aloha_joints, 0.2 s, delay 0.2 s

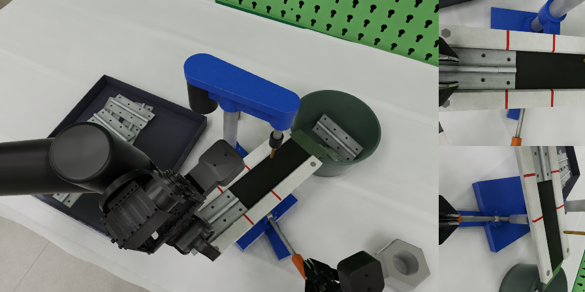R joints 11 -45 12 -123 -24 42 27, 410 -181 121, 49 59 -64, 77 -64 0, 0. L joints -46 32 -63 -111 132 47 89, 374 19 175, 29 -14 -95, -38 -93 2, 22. Camera 216 -96 772, 46 23 -86, 45 -89 0
[-0.796, 0.557, -1.091, -1.941, 2.312, 0.829, 1.559, 0.21, 0.189, -0.791, 0.202, -2.146, -0.415, 0.738, 0.476, 0.00]

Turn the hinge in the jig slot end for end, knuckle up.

[-1.074, 0.437, -1.298, -1.611, 2.609, 0.864, 1.570, 0.22, 0.189, -0.791, 0.202, -2.146, -0.415, 0.738, 0.476, 0.00]
